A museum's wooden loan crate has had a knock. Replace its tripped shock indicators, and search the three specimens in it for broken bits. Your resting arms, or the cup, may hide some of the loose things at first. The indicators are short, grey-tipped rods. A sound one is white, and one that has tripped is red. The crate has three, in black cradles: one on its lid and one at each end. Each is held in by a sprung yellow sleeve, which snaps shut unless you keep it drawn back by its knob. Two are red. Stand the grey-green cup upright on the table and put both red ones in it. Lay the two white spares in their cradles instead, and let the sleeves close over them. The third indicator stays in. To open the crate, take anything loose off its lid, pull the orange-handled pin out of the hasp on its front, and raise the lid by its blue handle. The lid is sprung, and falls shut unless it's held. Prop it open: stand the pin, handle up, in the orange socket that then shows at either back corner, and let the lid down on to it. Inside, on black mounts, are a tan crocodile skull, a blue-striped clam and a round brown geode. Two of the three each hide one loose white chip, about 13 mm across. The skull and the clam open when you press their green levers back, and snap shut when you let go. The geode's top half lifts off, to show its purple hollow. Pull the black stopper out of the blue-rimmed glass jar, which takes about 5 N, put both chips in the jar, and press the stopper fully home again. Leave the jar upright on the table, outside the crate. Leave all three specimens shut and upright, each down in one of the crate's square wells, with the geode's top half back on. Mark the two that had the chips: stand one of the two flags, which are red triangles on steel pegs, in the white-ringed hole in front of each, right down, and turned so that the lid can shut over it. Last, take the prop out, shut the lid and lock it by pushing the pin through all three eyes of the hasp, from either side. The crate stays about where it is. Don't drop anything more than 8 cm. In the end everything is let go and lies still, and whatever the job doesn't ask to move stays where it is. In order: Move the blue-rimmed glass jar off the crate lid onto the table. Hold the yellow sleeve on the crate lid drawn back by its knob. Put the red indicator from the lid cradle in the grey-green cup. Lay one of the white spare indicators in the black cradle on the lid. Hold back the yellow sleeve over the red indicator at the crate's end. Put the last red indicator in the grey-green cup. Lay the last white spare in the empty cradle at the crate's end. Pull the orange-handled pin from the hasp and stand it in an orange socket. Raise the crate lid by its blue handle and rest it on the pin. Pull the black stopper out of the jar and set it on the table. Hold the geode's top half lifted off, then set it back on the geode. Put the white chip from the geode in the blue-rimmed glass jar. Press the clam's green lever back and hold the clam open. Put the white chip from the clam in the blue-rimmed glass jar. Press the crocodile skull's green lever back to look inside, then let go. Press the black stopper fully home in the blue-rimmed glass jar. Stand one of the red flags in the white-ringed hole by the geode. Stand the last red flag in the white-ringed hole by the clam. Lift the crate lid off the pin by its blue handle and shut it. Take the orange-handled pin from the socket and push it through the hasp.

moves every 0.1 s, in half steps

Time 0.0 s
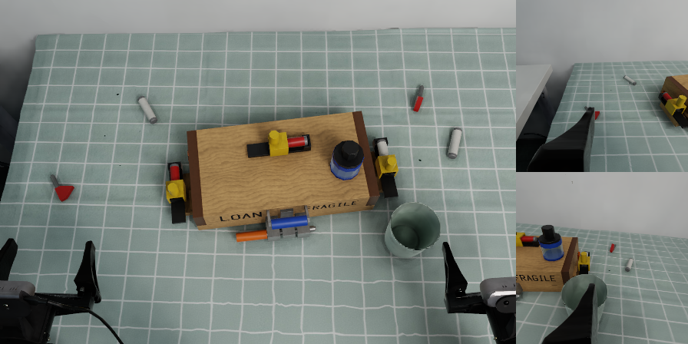C568 R571676295495527596599490508098 L427674294504527596600501495099

R483476508480492499500
R466452519458482500500
R440434547441474496500
R423434569431470496500
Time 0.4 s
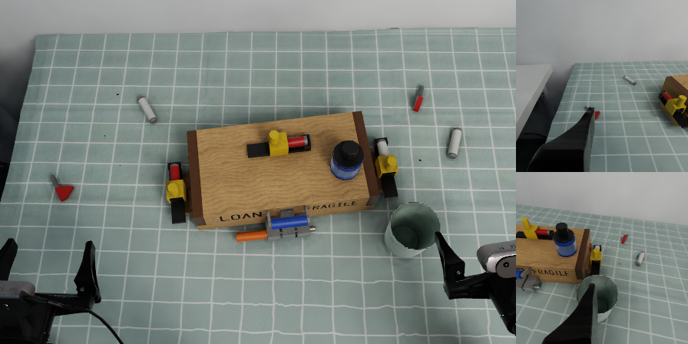C568 R565668299486550585598493520098 L427674294504527596600501495099

R411462585430472492468
R408486592434474487468
R405516590441476484482
R403532584445478483500
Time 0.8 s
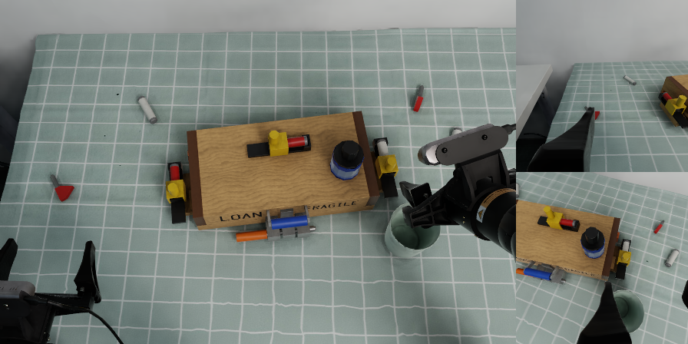C568 R550666314480579558593497536067 L427674294504527596600501495099

R399552575451480483500
R400564566453480482500
R418568548464486487500
R436570535474490489500
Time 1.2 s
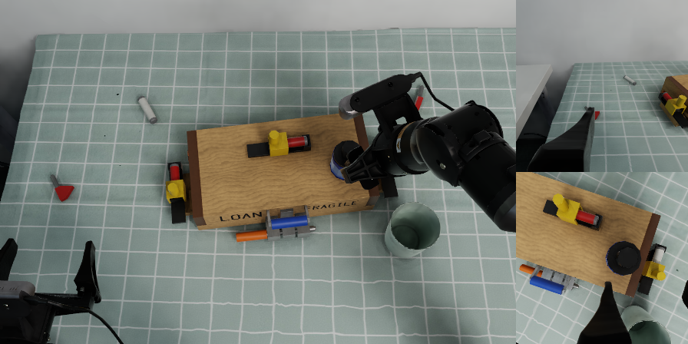C568 R535677325484593534589498546067 L427674294504527596600501495099

R460556520485494494500
R477540511494498499500
R489518508
R491506507
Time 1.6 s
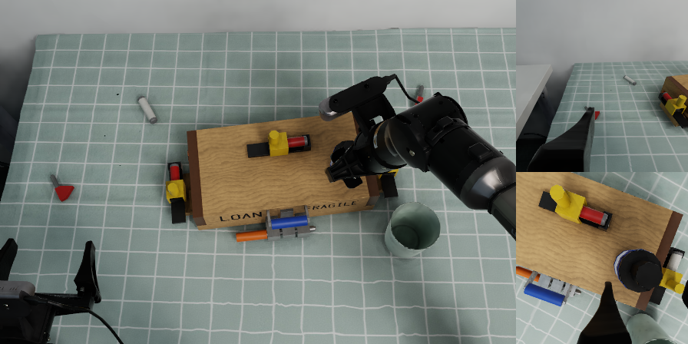C568 R532683327485594529588499548067 L427674294504527596600501495099

R492502503
R494504501
R494504501
R494504501
R494504501
R494504501
R494502501
R496502501
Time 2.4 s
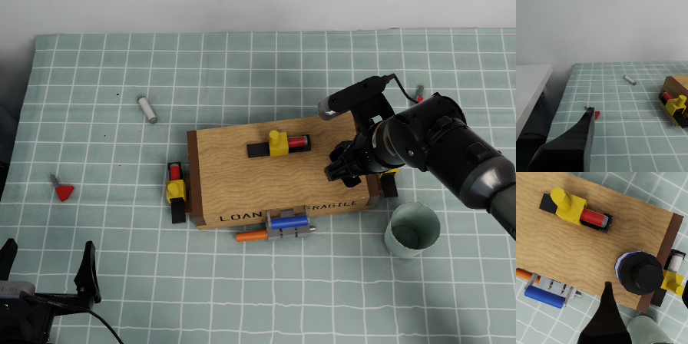C568 R532683327485594530588499548067 L427674294504527596600501495099

hold
hold
R492518503
R489536506498498500500
R489544508
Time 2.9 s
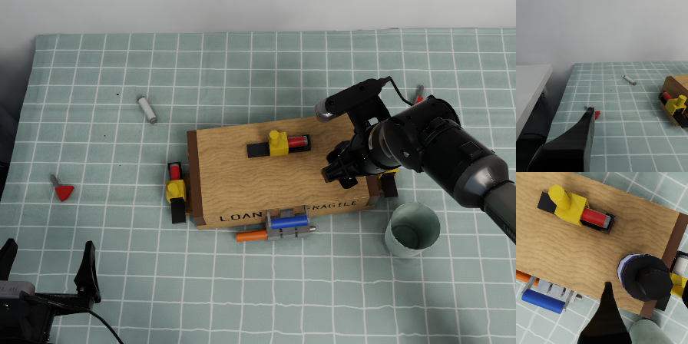C568 R531687328485595529588499548067 L427674294504527596600501495099

R489542510
R493534511502498498500
R495530511
R499522508
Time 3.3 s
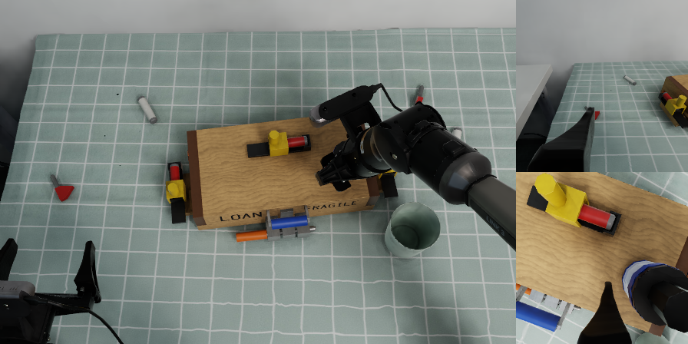C568 R529693329485595528588500548067 L427674294504527596600501495099

R501516506
R501508504
R503504504
R502500502
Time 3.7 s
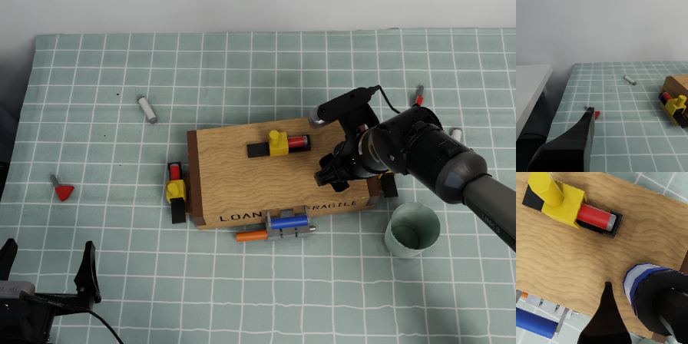C568 R529694330485595529588500548067 L427674294504527596600501495099

R500498502502500500500
R500498502502500500460
R500498502502500500460
R502498500500500500460
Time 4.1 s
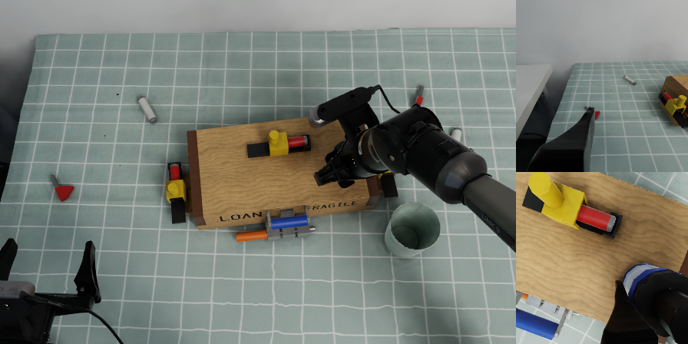C568 R529694330485594529588500548047 L427674294504527596600501495099

R502498500500500500460
R502498500502500500460
R502498502502500500460
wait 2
R500468500502498500490
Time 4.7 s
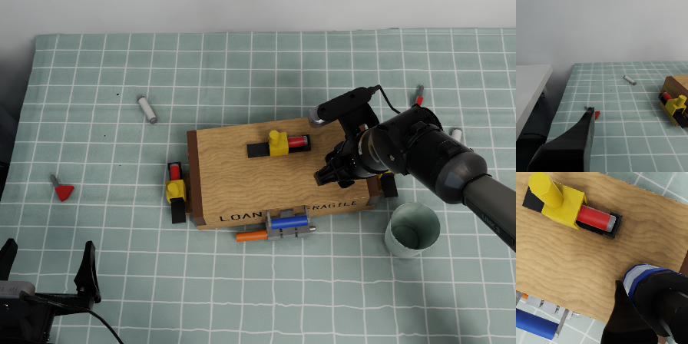C568 R529694330485594529588500548047 L427674294504527596600501495099

R498436500504494499490
R476426461508478503490
R453426424515462508490
R440448387518446510490
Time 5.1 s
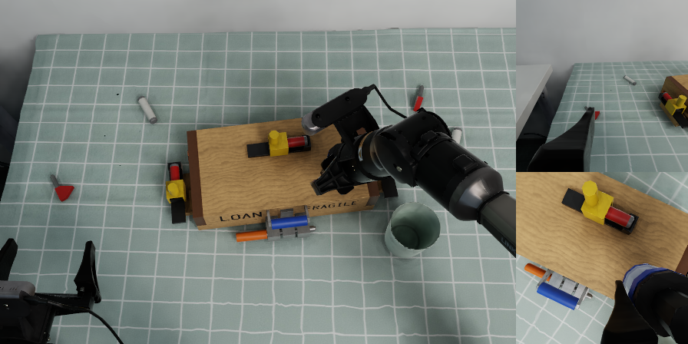C568 R525685322479593531581499559047 L427674294504527596600501495099

R437466367516438510490
R437498369511436507490
R436524374508434503490
R443560381499438494490
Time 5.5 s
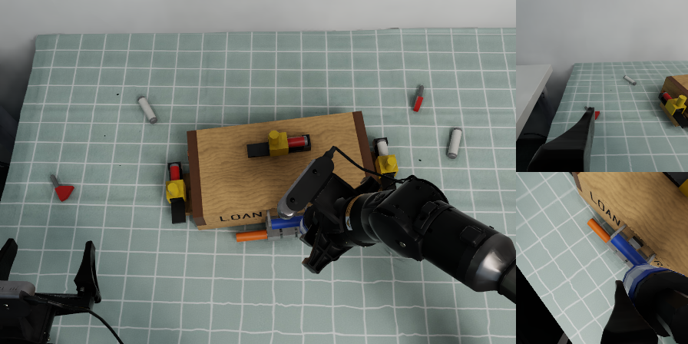C568 R515687300467591524555498584047 L427674294504527596600501495099

R450584388494440489490
R465590408492450487490
R477590424494458489490
R486566458497476494490
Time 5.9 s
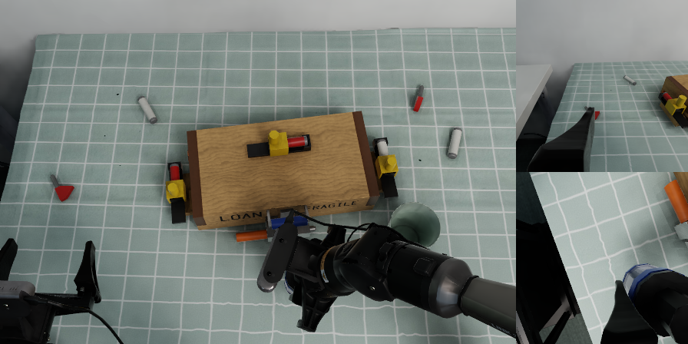C568 R511702284469595510530500595047 L427674294504527596600501495099

R490544483500488500490
R492520497
R494506501
R496500501
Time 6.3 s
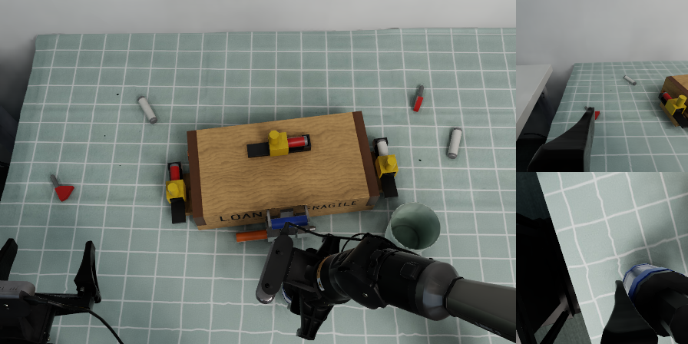C568 R510706283469595509527500596047 L427674294504527596600501495099

R496496503500502502490
R498496502
R498498502
R498498502
R496496503
R496496503
R498498502
R498496502
R498496500
R498498500
R498498502
R496496503
R496496503
R496496503
R498508500502500498490 L526480513489516506500
R498520500501498494490 L552460523475532510500
R498526502 L583440545470548514460
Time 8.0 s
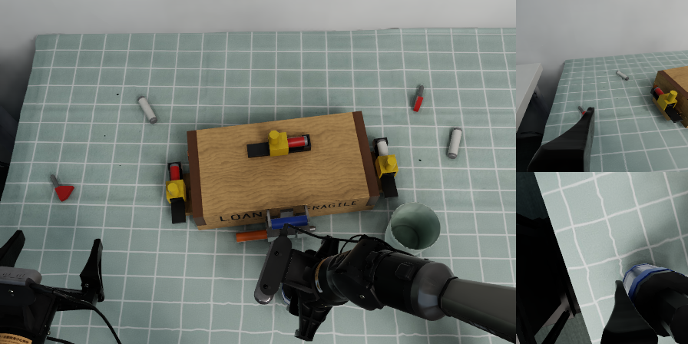C568 R510708283470595509528500596047 L432671296513536592599504485091

R501526504 L599434559468554515460
R498518502 L609448572470556514460
R498512502 L614458577473556512462
R498506502 L618474580477556507475
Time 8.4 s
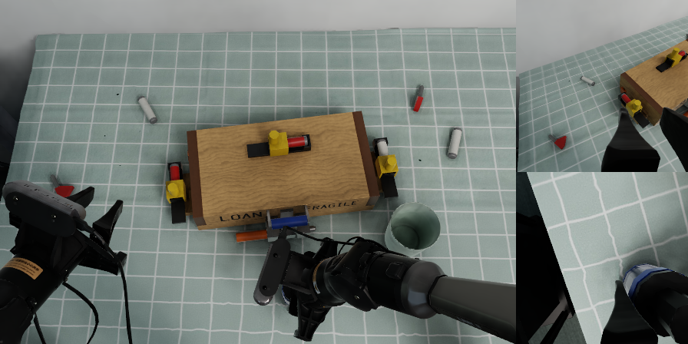C568 R510711283471595509529500596047 L449663307535554576588508453032

L620482580480554505491
L620496578484548502500
L621506574486546502500
R500502502502498498520 L625520569488544500500
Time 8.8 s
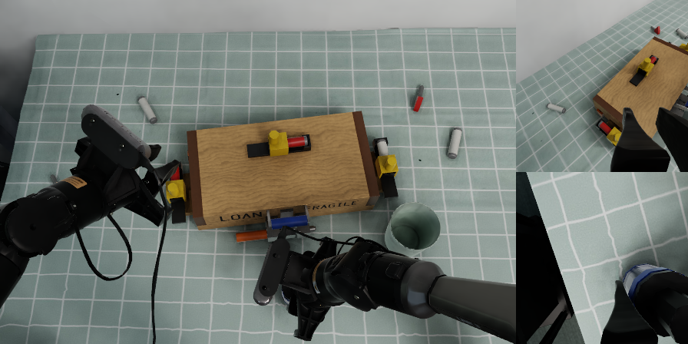C568 R510711283471595509528499596048 L468664321552563558572504431027

R500500502502500498520 L624528565490544499500
R500500500500500500517 L625534559494542497500
L625540555493540495500
R508480499500500498500 L609546543495532495500
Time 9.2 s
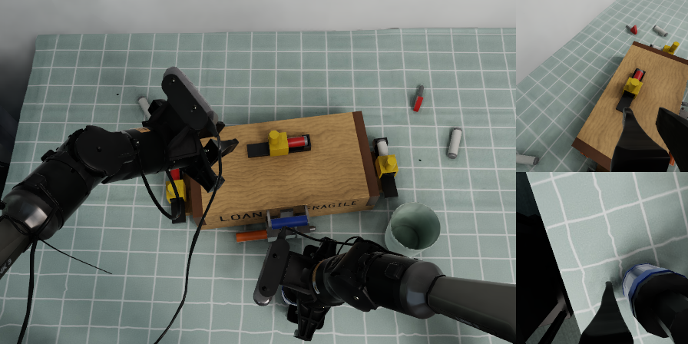C568 R510711283471595510528499596066 L487672332562566542556500417027

R518460498497502496500 L592548534497524494500
R520450497 L565538519497514496500
R518448498 L542524512499508496500
R514464500 L523508507
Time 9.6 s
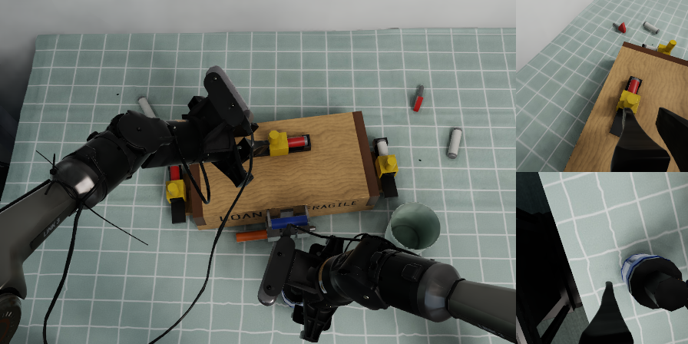C568 R512705282472596508528500596066 L496679334566566535548498412027

R508478503 L513498506
R501486504502500500500 L509494507
R494488503504500501500 L509494505
R494488503 L509494505
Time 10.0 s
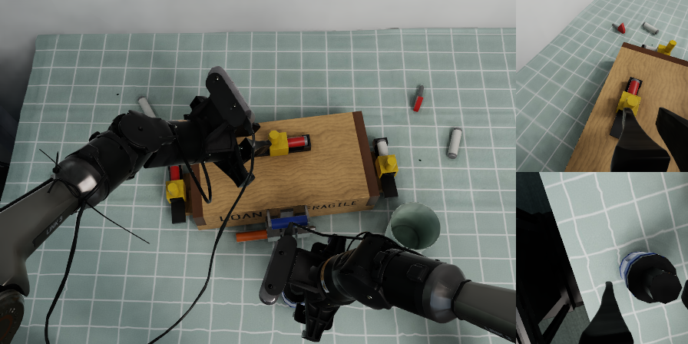C568 R512704282473596509528500596066 L497680335567566535548498412027

R497488505 L509494505
R497488505 L509494505
R497490505 L509494505
R497490505 L509494505
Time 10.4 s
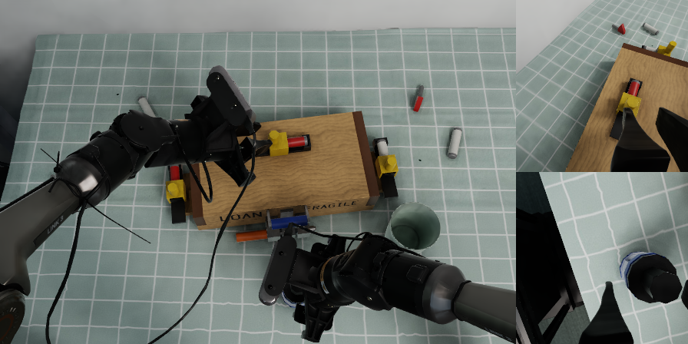C568 R512704282473596509528499596066 L497679335567566535548498412027

R497490505 L506494503
R497490505 L502496502
R497490505
R497490505
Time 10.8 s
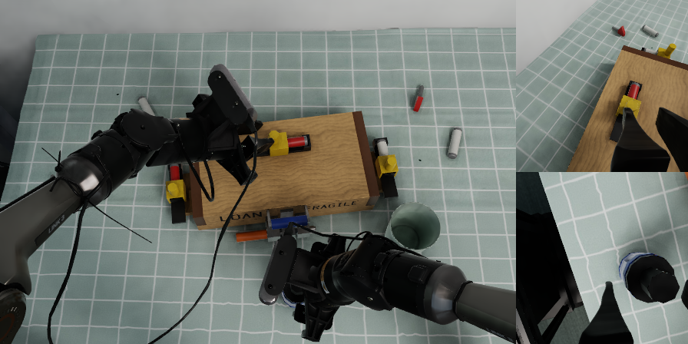C568 R512703282472596510528499596066 L498679335567565535548498412027

R496492503
hold
hold
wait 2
L507510507
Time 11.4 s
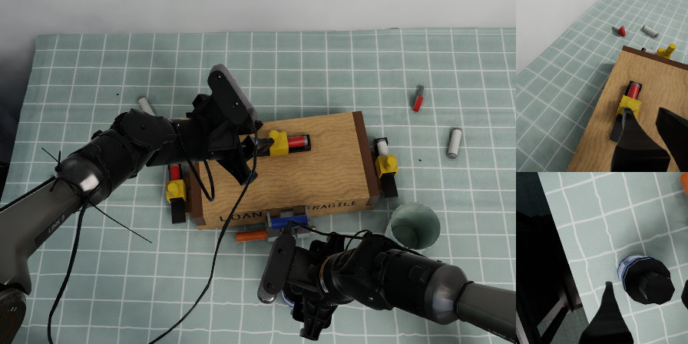C568 R511703283471595510528498596066 L498679335568565535548498412027

L512520514502498498500
L517530518
L519534518
L518530514
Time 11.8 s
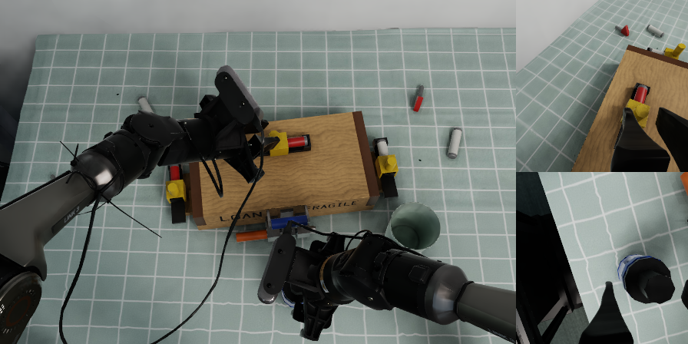C568 R512703283472595510528498596066 L500684338568564536549498413027

L518526510
L513518506
L511514505
L506508501
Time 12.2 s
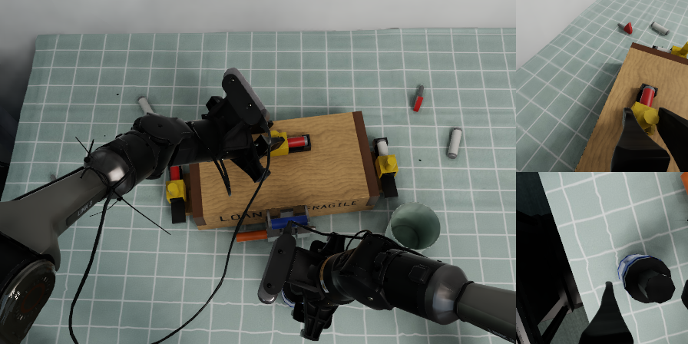C568 R512703283472595510528498596066 L502687340567564537549498413027

L504504499
hold
L502502498
L502502498
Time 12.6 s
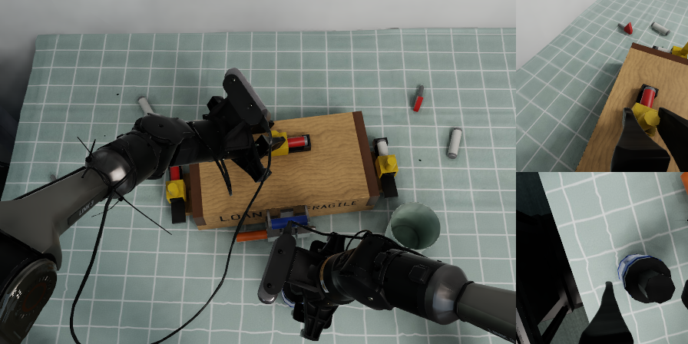C568 R512703283472595510528498596066 L502687340567564537549498413027

hold
hold
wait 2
R502466500 L502502498498502500473
R502432502 L500502498500502500473
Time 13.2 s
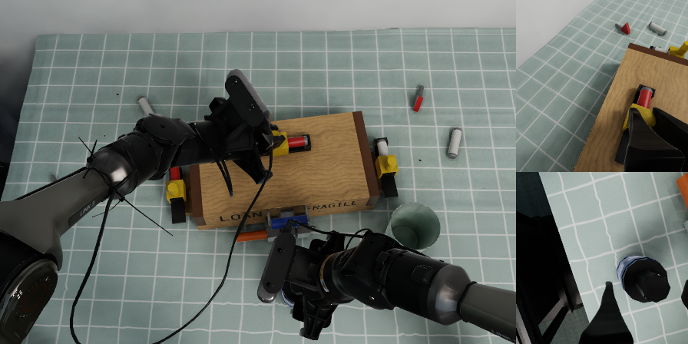C568 R511699283471595511528498596066 L503687339568564536548498412015

R501420536500490502500 L498500500500500500485
R501428568498482500500 L496500503500500502485
R504442602503472506465 L480500499500498500485
R504452613503468510465 L465498497
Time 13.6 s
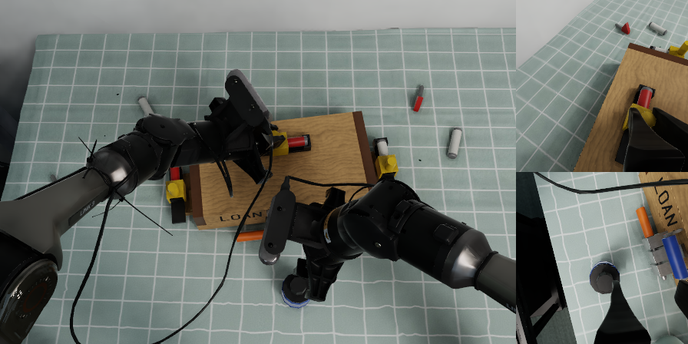C568 R511686296468594510519496598044 L502687339568564536548498412015

R512460615508466513479 L453500492
R518460617510464517500 L442500492
R526458615517464518500 L451500493
R532456615519466520500 L459500494
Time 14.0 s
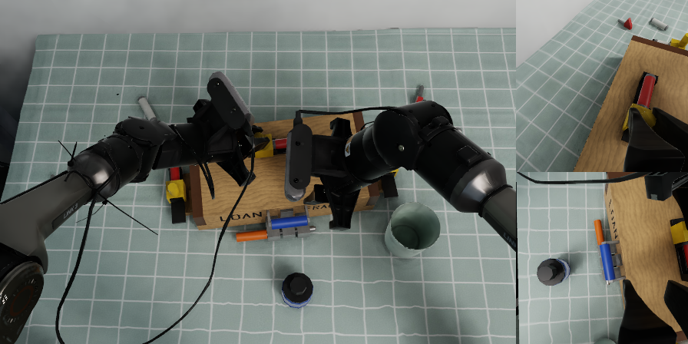C568 R515678317458590511501488599032 L496687338568564536548498412015

R520472616519470518500 L471500494
R506488616518474516500 L477498495
R481522594510484511500 L488500498
R463548568503492506500 L494502501
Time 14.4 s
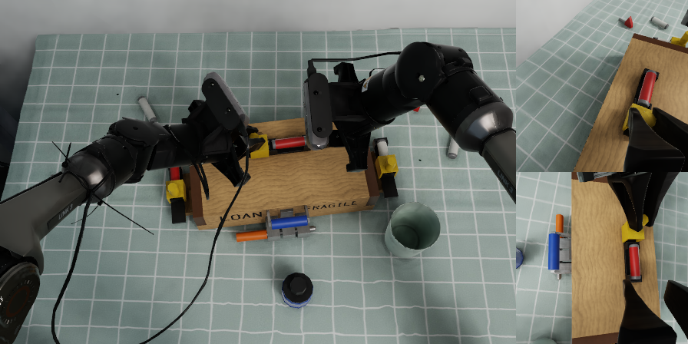C568 R516677335450586513489479597032 L495687338568564536548498412015

R465550537 L492502501
R472542520 L492502501
R481522511 L492502501
R489512508 L492502501
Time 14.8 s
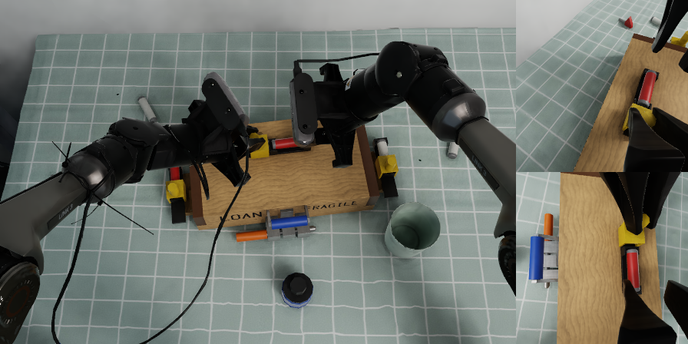C568 R513683338450586512488480597032 L495687338568564536548498412015

R493504505501502504500 L492502501
R495498505503502506500 L492502501
R495498505 L492502501
R497500505 L492502501
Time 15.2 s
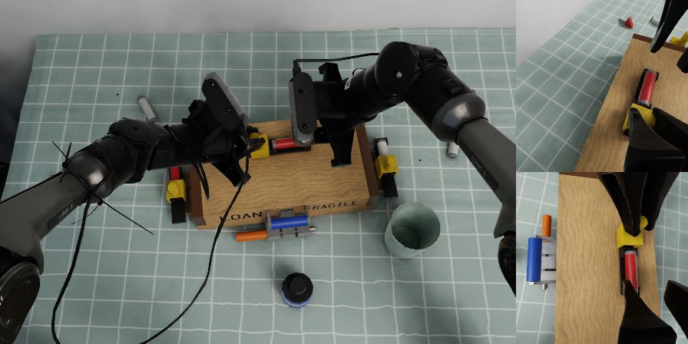C568 R512682338450586513488479597032 L495687338568564536548498412015

R496500503 L492502501
L492502501
L492502501
L492502501
L492502501
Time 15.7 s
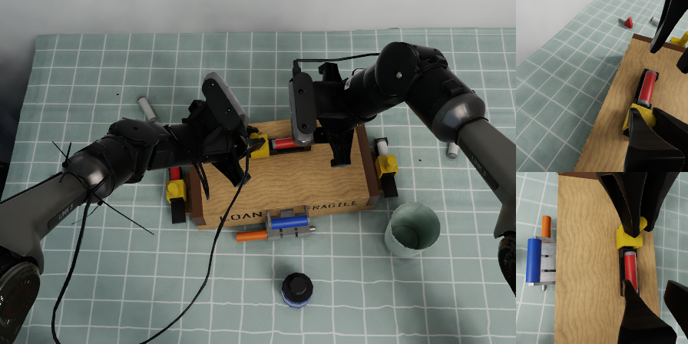C568 R512682338449585513489478597032 L495687338568564536548498412015

L492502501
L492502501
L494502501
L494502501
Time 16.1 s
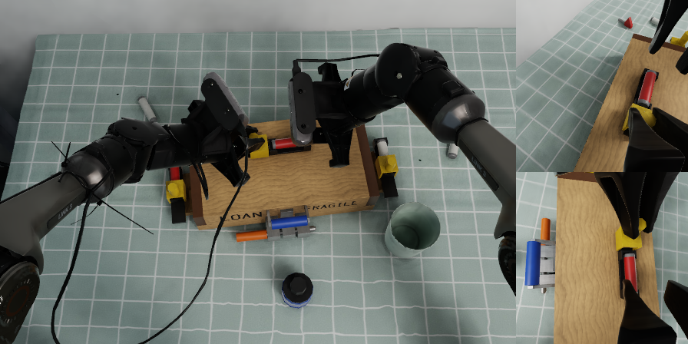C568 R511682338448585513489478597032 L495687338568564536548498412015

L496502501
L496500501
L496502501
L496502501
L496502501
L496500501
L496500501
L496502501
L496502501
R496516501 L496500501
R490532503 L496500499
R484546504 L496500499
R480556505498502498500 L496500501
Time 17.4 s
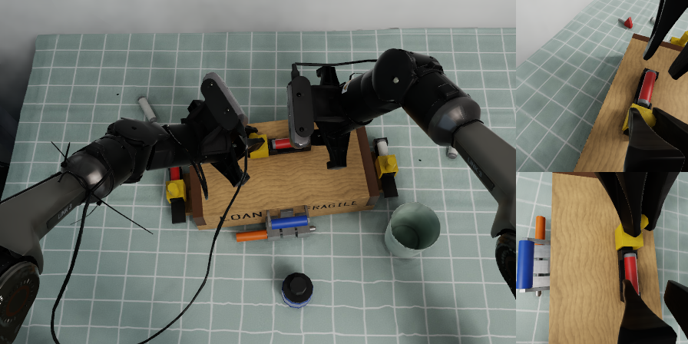C568 R511686339448584515490477597032 L495687338568564536548498412015

R480552503
R482544502 L496500499
R486534502 L496500501
R488528500
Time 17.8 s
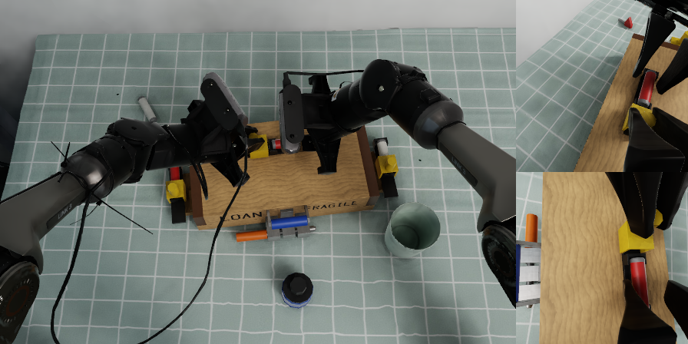C568 R508692340449585515491477597032 L495687338568564536548498412015

R492520499
R494514497
R495510497
R495508497
R495508497
R495508497
R496508499
R498508498
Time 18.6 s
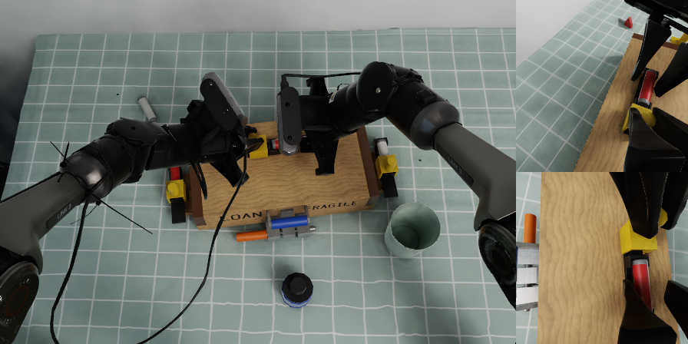C568 R508693340449585515491478597032 L495687338568564536548498412015

R498506498
R498506498
R498506498
R498506498
R498506498
R498506498
R498504498
hold
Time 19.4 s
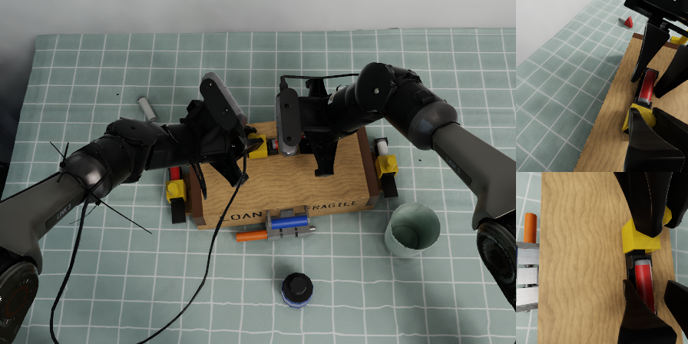C568 R508694340449585514491478597032 L494687338568564536548498412015

hold
hold
R500500500500498500469
R500500500500498500469
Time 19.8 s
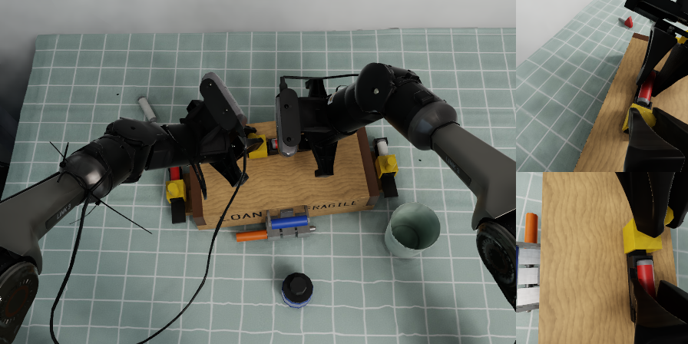C568 R508694339449585513490479597015 L494687338568564536548498412015

R500498500500500500484
R501498506502500500487
R501474506504500501487
R501450506506500501487
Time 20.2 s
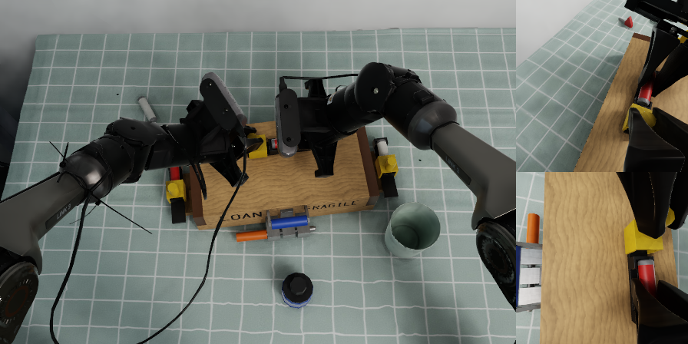C568 R508693339449585513490479597014 L494687338568564536548498412015

R516442484507492491490
R529440462510486482490
R558462425517470463490
R583484402525456448490
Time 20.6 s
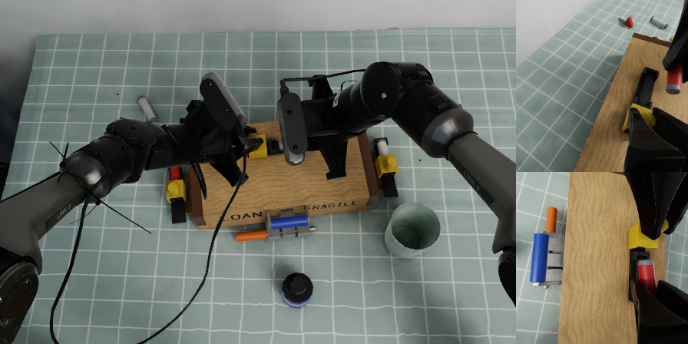C568 R512685333457589515478473594014 L494687338568564536548498412015

R607494396532450439490
R618496403533448435490
R628492418537446434490
R633488427539444434490
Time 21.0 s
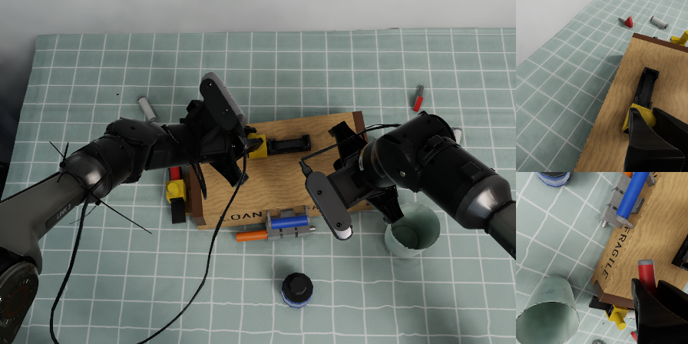C568 R530683317483596524442470576014 L494687338568564536548498412015

R637484441543444433490
R637480451545444433490
R615492468543452444490
R593502483538460452490
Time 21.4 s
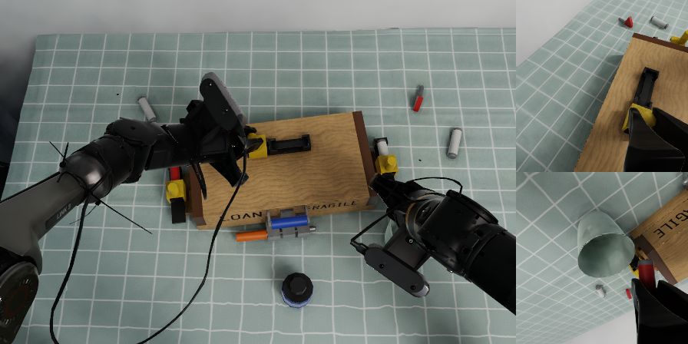C568 R550681308504590543414481548014 L494687338568564536548498412015

R556518494524476470490
R525524505514488486490
R507516507507494495490
R501506508
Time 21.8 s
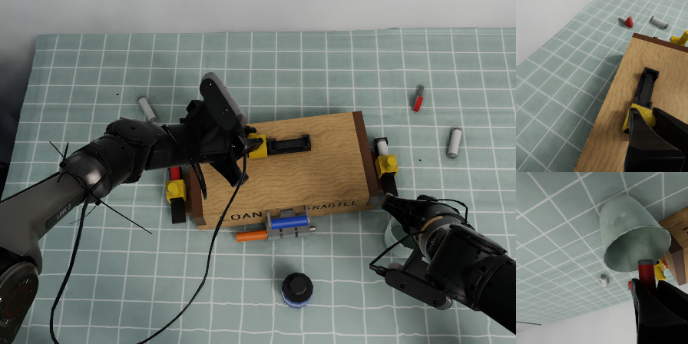C568 R555684307508586550409486540014 L494687338568564536548498412015

R501502504
R502502500500500498490
hold
R504502501
R504502501
R504502501
R504502501
R504502501
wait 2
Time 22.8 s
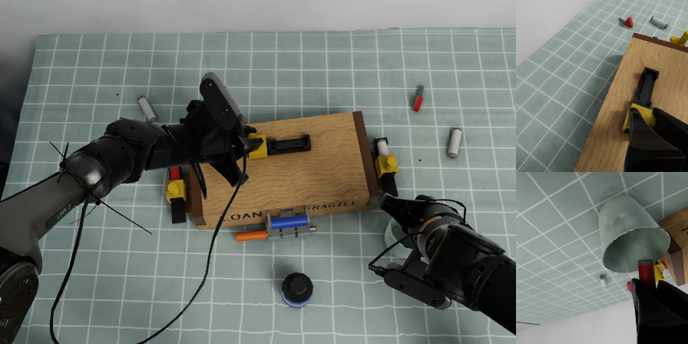C568 R555684307508586550409486539014 L494687338568564536548498412015

hold
R505512503
R505522507
R503534508
R499538506
